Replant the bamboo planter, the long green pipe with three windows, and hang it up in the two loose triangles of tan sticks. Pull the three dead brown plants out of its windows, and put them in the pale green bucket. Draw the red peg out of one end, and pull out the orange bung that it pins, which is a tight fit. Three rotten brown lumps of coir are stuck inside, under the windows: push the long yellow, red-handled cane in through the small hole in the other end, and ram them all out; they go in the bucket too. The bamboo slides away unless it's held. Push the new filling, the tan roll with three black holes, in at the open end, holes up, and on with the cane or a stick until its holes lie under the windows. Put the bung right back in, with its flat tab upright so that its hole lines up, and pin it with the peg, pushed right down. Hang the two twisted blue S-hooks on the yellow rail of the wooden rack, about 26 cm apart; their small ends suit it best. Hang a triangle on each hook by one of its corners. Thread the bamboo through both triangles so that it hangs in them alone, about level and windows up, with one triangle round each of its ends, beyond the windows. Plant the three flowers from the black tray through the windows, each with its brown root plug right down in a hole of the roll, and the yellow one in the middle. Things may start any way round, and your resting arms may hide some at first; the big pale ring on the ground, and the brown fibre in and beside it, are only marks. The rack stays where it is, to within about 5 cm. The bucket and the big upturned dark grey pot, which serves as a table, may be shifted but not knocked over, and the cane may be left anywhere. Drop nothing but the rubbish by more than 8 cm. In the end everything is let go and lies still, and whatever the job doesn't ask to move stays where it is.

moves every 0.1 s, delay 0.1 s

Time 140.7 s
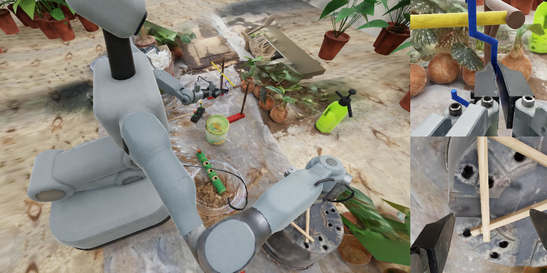C553 R592690292513598488570500571065e507607254 L541703501594510534534500406005e397645495

L519504513
L514508511
L509511507e505515491
L504514504e501514490
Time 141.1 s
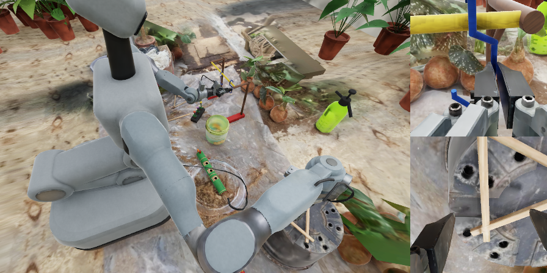C553 R592690292513598488570500571065e507607254 L548705504594510532532501405005e401649493

L500515503
L499510502
L499504500
hold
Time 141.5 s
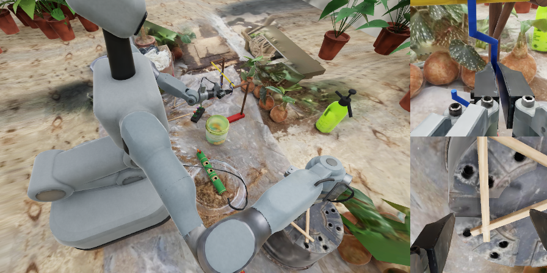C553 R592690292513598488570500571065e507607254 L548709506594510533533501406005e401653491

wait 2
L499500499501501500526
L499500499501501500526
L499502500500500501520
L499502501500500501506
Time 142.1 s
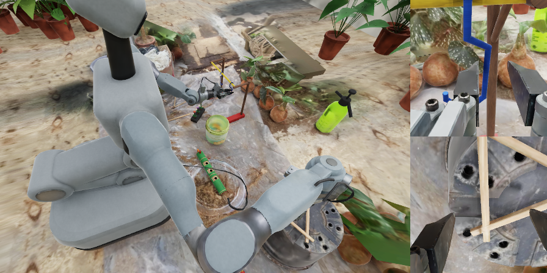C553 R592690292513598488570500571065e507607254 L549709505594510532532501405026e401653491

hold
hold
hold
L488499497
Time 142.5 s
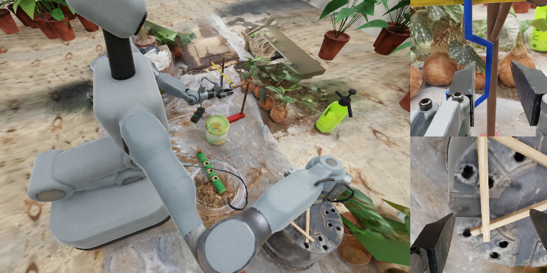C553 R592690292513598488570500571065e507607254 L548709505594510532532501405030e401652491

L477498493
L465497505498498500500
L460496519497497499500
L462494541497495499500e472481503
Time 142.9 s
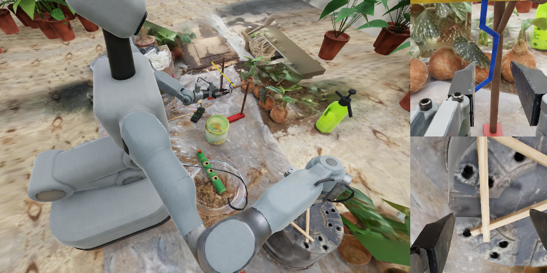C553 R592690292513598488570500571065e507607254 L538708507594510534534499406030e395647493

L466495553496494499500e475484500
L467494560496492499505
L467495560497492500505
L476496542498495500505
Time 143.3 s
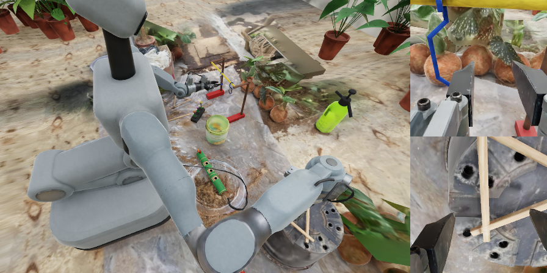C553 R592690292513598488570500571065e507607254 L524706527590511541542493410032e386640494

L484497529499497500500e487499495
L493499513e490506493
L496500507
hold
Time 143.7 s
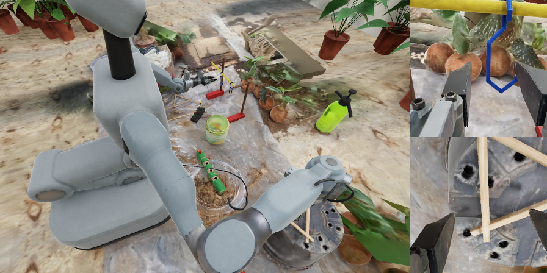C553 R592690292513598488570500571065e507607254 L518705537589512545546491411036e383637494

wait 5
L507504503500500500494
L515509507500500500494
L520509511500499499489
L522509513500499500492e512529487
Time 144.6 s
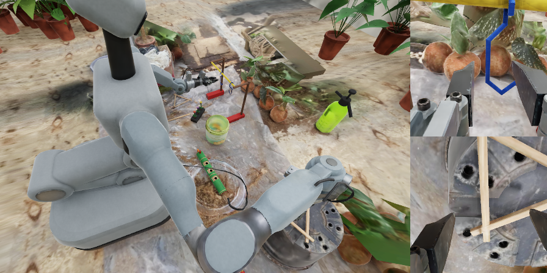C553 R592690292513598488570500571065e507607254 L522707539589512544546491412030e385642493

L519505512500499500492e510525488
L515499513500499499495
L509498508501500499477
L503499504500500500479
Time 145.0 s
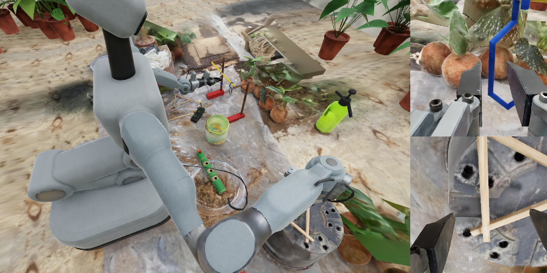C553 R592690292513598488570500571065e507607254 L529710543589512545546491412016e389650489

L500500501500500500489
hold
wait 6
L497498505
L494495511
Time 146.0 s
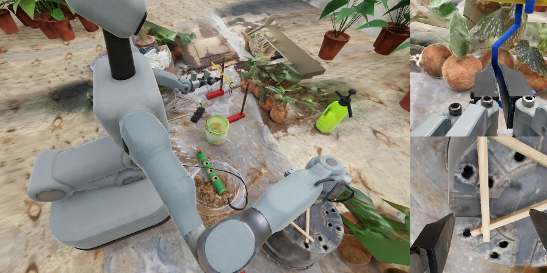C553 R592690292513598488570500571065e507607254 L530709543589512545546491412005e390650489

L490496520
L487497526
L485499529
L485499530e496503496
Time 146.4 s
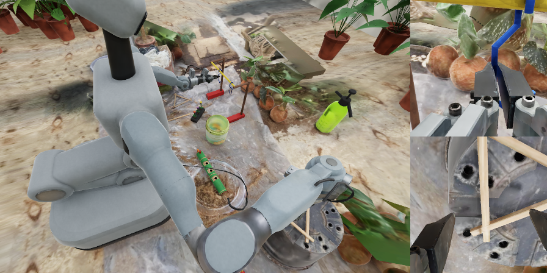C553 R592690292513598488570500571065e507607254 L526709551589512544545490411005e389648490

L485499529e497505495
L484500529
L485500529
L486500529
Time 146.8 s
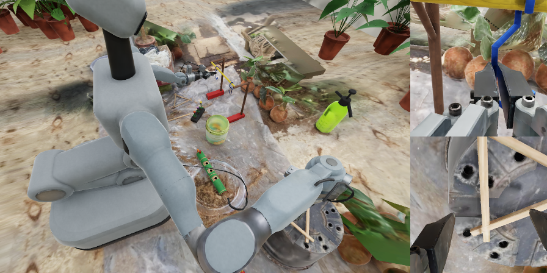C553 R592690292513598488570500571065e507607254 L520709561589512544545491411005e388649490

L489500524
L491503518
L496502509
L498500503e499505496
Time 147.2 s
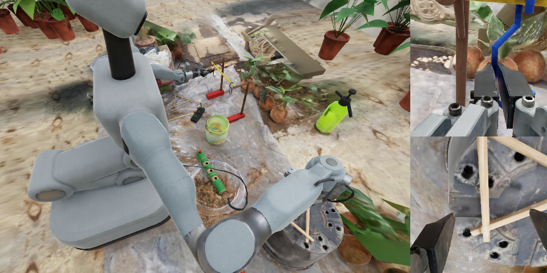C553 R592690292513598488570500571065e507607254 L517709569589512544545491411005e390649490

Le498505496
hold
hold
hold
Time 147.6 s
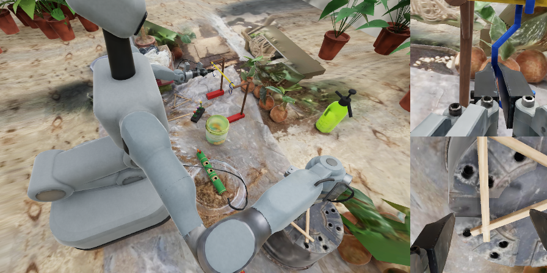C553 R592690292513598488570500571065e507607254 L516709570589512545546491412005e389650489

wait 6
L501500500500500500526
L501500500500500500526
L500500500500500500520
L500500501500499500506
hold
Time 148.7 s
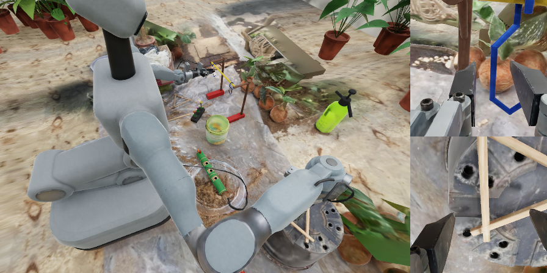C553 R592690292513598488570500571065e507607254 L516709570589512545546491412029e389650489

hold
hold
L489499495
L478498490
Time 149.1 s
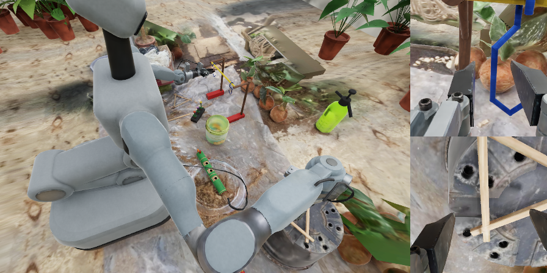C553 R592690292513598488570500571065e507607254 L516709569588512545546491412030e388650489

L463506486498496503500
L454513484497491505500
L451527480495486508507e465489486
L450537481493481509507e470500481
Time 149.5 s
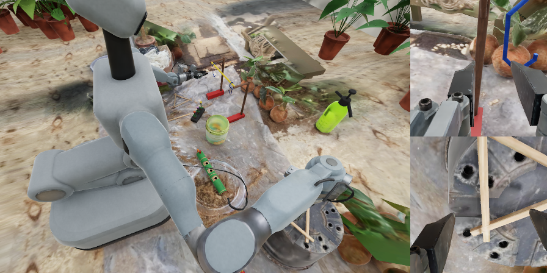C553 R592690292513598488570500571065e507607254 L499714565582518554556491418031e377643488

L450539481492479509509
L451539481492479510505
L451538482492479510508
L450540483492479510506e490519477
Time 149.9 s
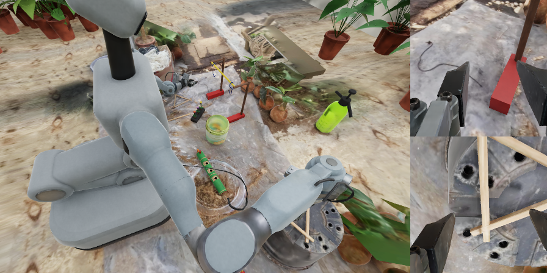C553 R592690292513598488570500571065e507607254 L477730560557535575581494441041e369644481

L450541483492479510508e493524474
L449540485493478509505
L451538487494479509508
L450540486493479510506
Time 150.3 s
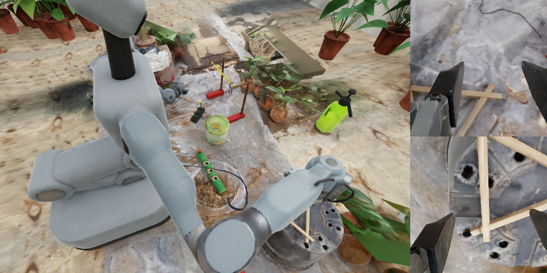C553 R592690292513598488570500571065e507607254 L455747553525550583595502470050e367653472

L450540487493479510507
L453538488493480509505e513527478
L464529491495485507505e511521482
L474518496497489505500
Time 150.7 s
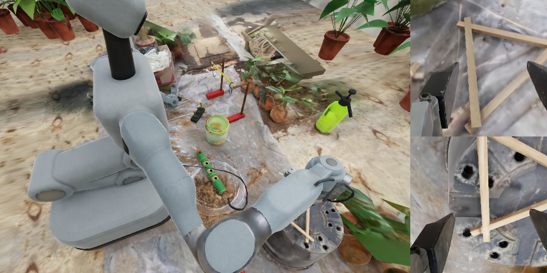C553 R592690292513598488570500571065e507607254 L435763547493559580599514497058e371662465

L488508501499494502500
L496503501
hold
hold
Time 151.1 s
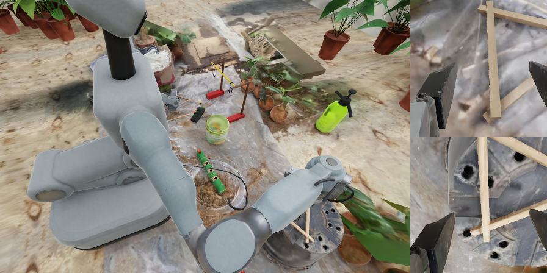C553 R592690292513598488570500571065e507607254 L430766547486560579598517504060e373666462

hold
L498511508499500500485
L497523516499500499485
L494532521499499500472
L492537522499499500480
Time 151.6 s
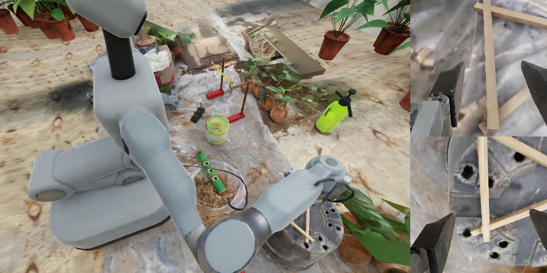C553 R592690292513598488570500571065e507607254 L430771551487561578599516504044e377667463

L493531519499499500483
L493524513499499501492
L497513506500500501473
L498505501500500501476
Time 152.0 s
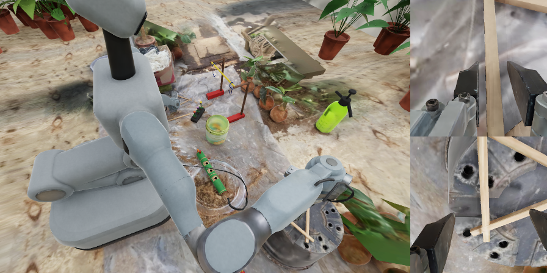C553 R592690292513598488570500571065e507607254 L428782558487562577599515505019e385672463

L500501500500500500487
L500501499500500500489
L500501499500500500489
L500501499500500500489
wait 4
L500486499
L500472499
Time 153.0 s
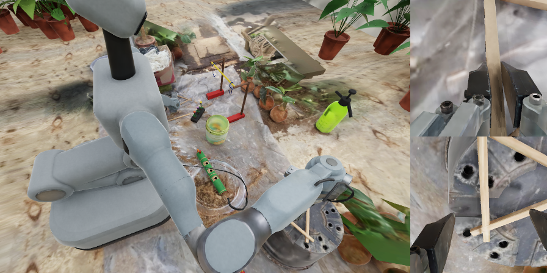C553 R592690292513598488570500571065e507607254 L428782558486562577599516505012e384671463

L506450503500501499490
L511438501500502497490
L526436494500504494490
L537441486499506492490e474481500
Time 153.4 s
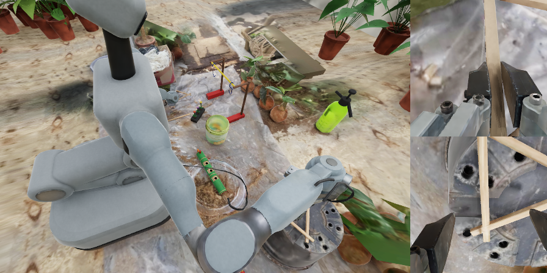C553 R592690292513598488570500571065e507607254 L429764557487563577599515504012e374663466

L552453478497508488490e483491494
L558462474497508486490
L564472470496508485490
L566476469496509485490
